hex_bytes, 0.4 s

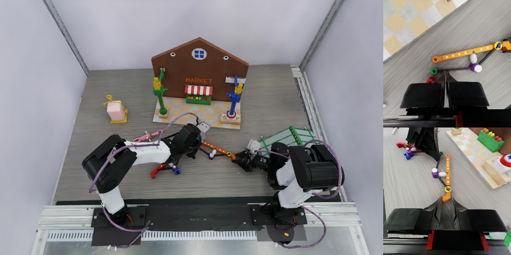R 168 947 394, -84 28 46, 48 -1 88, 24. L -1 948 443, 44 72 53, 77 0 -64, 0. Camera 966, -2 87 50, 100 2 0

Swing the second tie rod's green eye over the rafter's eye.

800800800800800800FFF82B7FD8287E97F3812FFF
